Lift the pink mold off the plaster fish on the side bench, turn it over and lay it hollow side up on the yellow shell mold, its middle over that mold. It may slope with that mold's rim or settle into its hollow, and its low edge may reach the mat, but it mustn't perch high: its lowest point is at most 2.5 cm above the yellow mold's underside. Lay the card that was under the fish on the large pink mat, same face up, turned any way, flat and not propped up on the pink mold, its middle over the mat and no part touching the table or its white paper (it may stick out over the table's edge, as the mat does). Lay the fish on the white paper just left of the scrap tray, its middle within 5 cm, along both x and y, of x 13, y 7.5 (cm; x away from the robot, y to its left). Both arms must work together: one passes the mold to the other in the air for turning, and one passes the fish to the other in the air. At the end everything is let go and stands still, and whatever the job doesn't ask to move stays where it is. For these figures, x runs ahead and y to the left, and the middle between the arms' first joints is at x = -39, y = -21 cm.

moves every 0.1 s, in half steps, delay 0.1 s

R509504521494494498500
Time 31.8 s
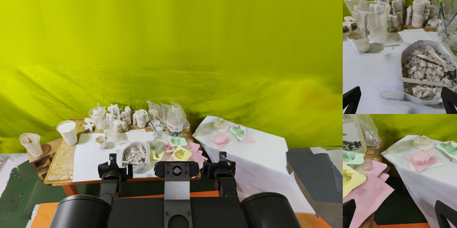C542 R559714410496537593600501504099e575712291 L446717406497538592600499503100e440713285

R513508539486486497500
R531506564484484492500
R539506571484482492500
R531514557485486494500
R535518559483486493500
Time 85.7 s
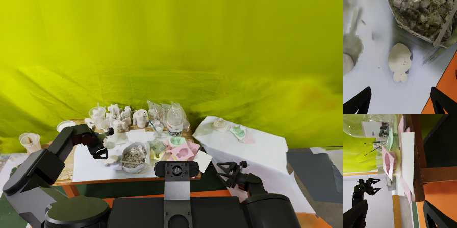C542 R563728407420518557514598489069e603701303 L425718420529594517552500415074e387658342

R497492497
R496492499
hold
hold
hold
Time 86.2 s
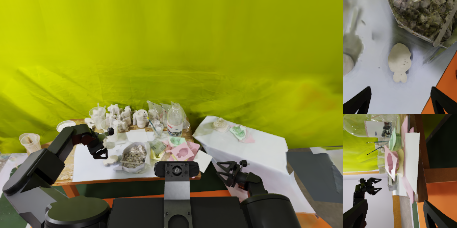C542 R563726407420517557514598490069e603701303 L425718420529594517552500415074e387658342

hold
hold
hold
hold
hold
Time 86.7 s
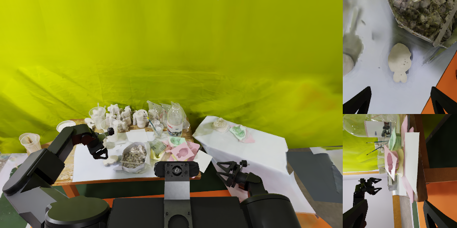C542 R563726407420517557514598490069e603701303 L425718420529594517552500415074e387658342

hold
hold
hold
hold
hold
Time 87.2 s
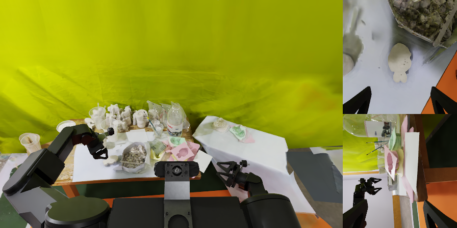C542 R563726407420517557514598490069e603701303 L425718420529594517552500415074e387658342

hold
hold
hold
hold
hold
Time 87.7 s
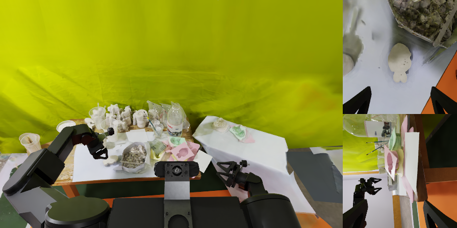C542 R563726407420517557514598490069e603701303 L425718420529594517552500415074e387658342

done
